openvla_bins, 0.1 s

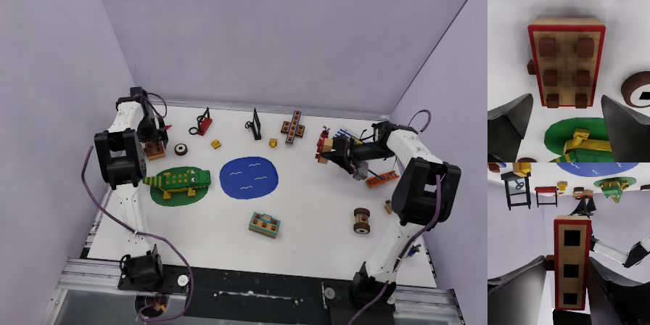R 281 -41 896, -80 14 59, -30 75 -59, 42. L -357 -58 1036, -10 37 92, 94 -26 21, 83. Camera 882, 3 -56 -83

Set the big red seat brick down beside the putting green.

128 128 128 128 128 128 0 128 131 131 127 128 128 235
